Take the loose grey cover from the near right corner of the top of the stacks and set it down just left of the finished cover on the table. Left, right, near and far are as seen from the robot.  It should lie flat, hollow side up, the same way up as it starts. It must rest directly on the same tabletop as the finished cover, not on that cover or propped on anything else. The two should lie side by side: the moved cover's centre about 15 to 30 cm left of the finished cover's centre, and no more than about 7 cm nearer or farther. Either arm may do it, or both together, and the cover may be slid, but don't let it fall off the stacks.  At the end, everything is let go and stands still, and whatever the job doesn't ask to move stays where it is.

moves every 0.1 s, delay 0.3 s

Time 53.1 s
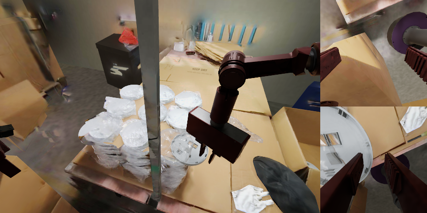C539 R537617322500600500568500426028e615505295 L400589303504600500577497436092e335574281 E500540

R500504500
R500505500
R500504500500500500473
R499501500500500500473
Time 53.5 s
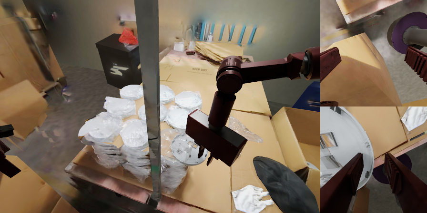C539 R536619322500600500566500425028e614506296 L400589303504600500577497436092e335574281 E500540

R499500500500500500494
hold
hold
hold
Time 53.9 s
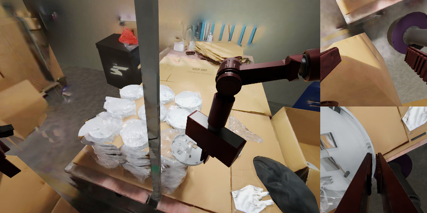C539 R536621322500600500566500425004e614507296 L400589303504600500577497436092e335574281 E500540

R500497500
R500493500
R504483498
R507474497
R504483499
R501496500
hold
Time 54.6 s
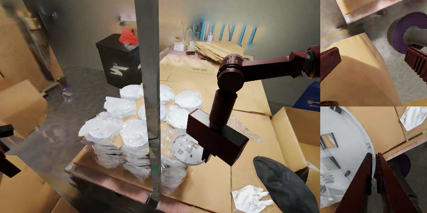C539 R537617321500600499566499425004e615505295 L400589303504600500577497436092e335574281 E500540

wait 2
R515489505500507500497
R530478511500514500497
R536474515500516500497
R535475515500516500497
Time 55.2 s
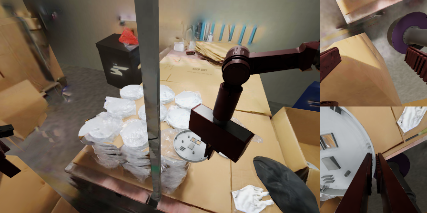C539 R539613321500600500565500424004e618503292 L400589303504600500577497436092e335574281 E500540

R535475517500516500498
R535475518500515500497
R535475519501515500498
R535475519501516500497
